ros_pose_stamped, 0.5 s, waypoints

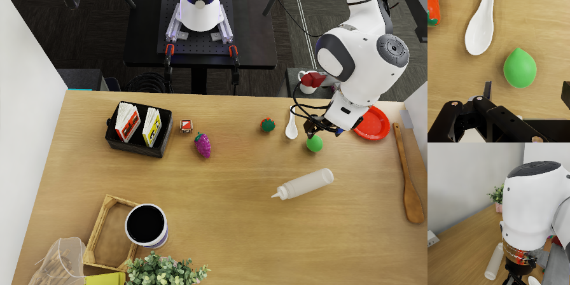R 554 361 85, 0 -1 -100, -11 99 -1, 81. Camera 949 -1 828, -44 5 -90, 1 100 5
pose: {position: {x: 0.5544, y: 0.3609, z: 0.0851}, orientation: {x: -0.053, y: 0.999, z: -0.004, w: 0.002}}
gripper: {position: 0.0806}

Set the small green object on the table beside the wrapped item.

pose: {position: {x: 0.5544, y: 0.3607, z: 0.0256}, orientation: {x: -0.112, y: 0.994, z: 0.005, w: 0.013}}
gripper: {position: 0.0763}
